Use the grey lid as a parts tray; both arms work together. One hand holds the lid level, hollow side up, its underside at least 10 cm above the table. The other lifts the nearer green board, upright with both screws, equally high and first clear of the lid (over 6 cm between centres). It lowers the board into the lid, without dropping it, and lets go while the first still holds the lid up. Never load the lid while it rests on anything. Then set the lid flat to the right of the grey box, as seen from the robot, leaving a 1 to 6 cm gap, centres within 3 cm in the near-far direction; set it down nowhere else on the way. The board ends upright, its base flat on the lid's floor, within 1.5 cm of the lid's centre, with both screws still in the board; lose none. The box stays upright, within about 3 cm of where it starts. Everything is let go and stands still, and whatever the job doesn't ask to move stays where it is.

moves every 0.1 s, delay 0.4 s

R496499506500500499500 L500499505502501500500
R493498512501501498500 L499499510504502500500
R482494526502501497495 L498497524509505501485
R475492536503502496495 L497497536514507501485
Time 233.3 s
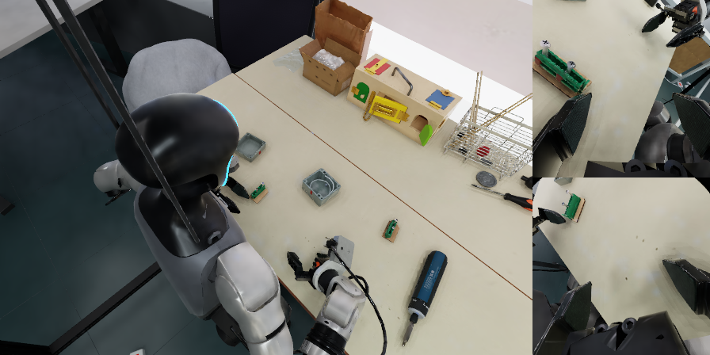C556 R521676309465560572591541510080e511641244 L484672340578540452479445419080e410643345

R468491544503502495492 L496496547518510501479
R465493545502502494494 L496496553520511501487
R464494545501502492492 L496497555522511501485
R463497543501502491494 L495499554522511500491
R465498541503503488491e486518543 L494500552522511501487
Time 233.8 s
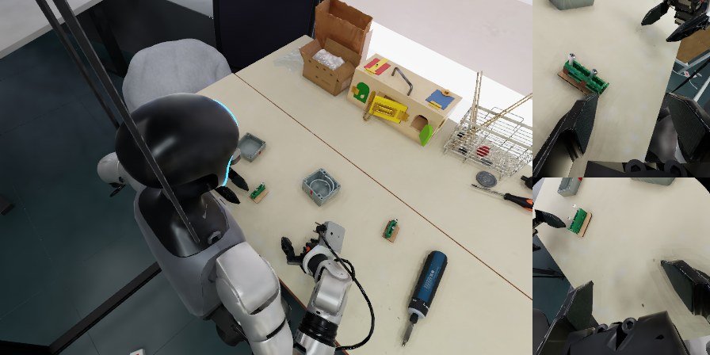C556 R516673320472559576593535508075e510647250 L484671348574546451473454416063e411641351

R469499539505504484493e486511533 L494501553522511501491
R471498536506505483491 L495501549520510501490
R471496537508505484494 L495501544518509502494
R478498528505504487495 L495501533513506502495
R483498520504502490500 L495500524510504501500
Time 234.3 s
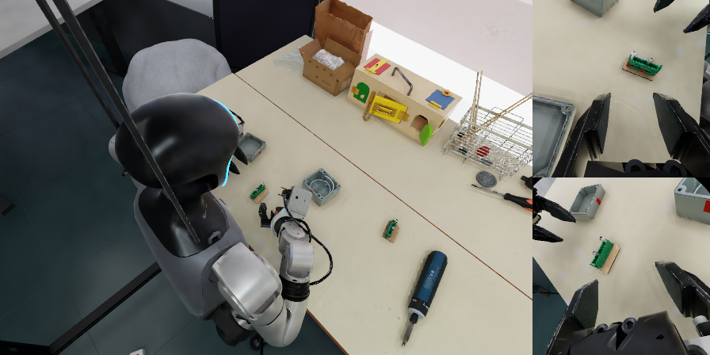C556 R503670341485557581598521503063e506659270 L483669370565561454457480412040e417636362

R488499510502500495500e500500507 L497499514506501501500e502491505
R492498505502499497500e503499503 L499497509504500500500e500491504
R493498502 L501495505
R493498501 L503494505
R494498501 L503493506
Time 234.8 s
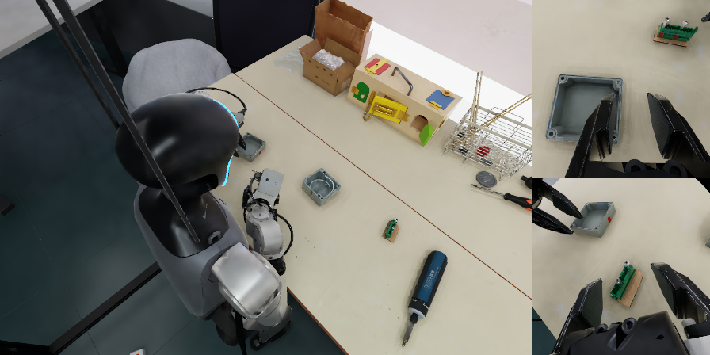C556 R495670353503553585600501496055e501661279 L481671383558571459446496416031e423634367

R493498501 L502493507
R493498501 L502493507
R494497501 L502493506
R494497501 L502493506
R494497501 L502493506
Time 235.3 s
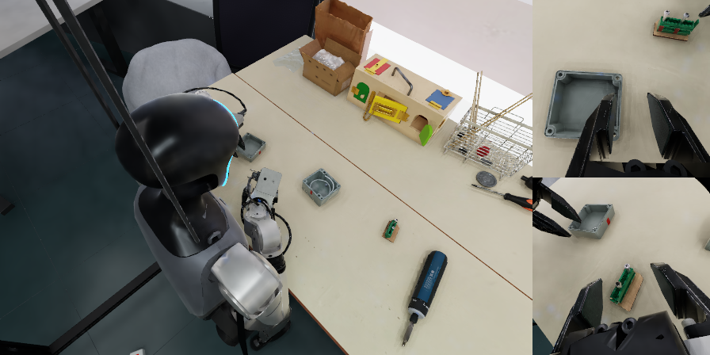C556 R495670354504552585600499496054e502661279 L480672383557571459446496416030e423633368

R494497501 L502493506
R494497501 L502493506
R494497501 L502493506
R493500502501497501500 L503495507502500498500
R492502504501496501500 L504496508502501498500
R492508507501495501500 L505502509502503498500
R492513509501495500500 L504508508502504498500
R493515508501496500500 L503511508502503499500
R494514506501497500500 L501512507e507499504
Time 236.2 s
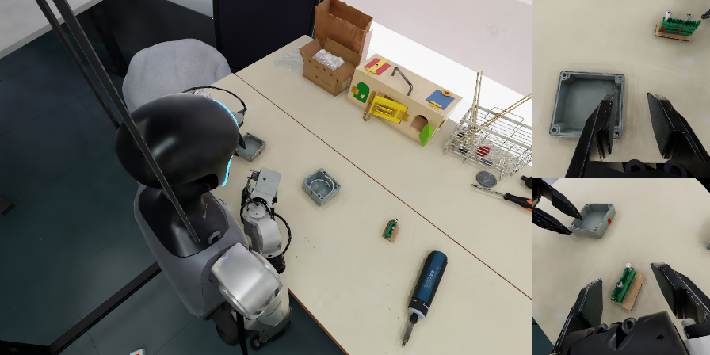C556 R494670354503552585600499496054e502661279 L481671384558571460446497416030e424633368

R495510504 L501509505e504496504
R496506502 L500505503
R497502501 L501500502
R497500500 L502497503
R497499500 L501496504
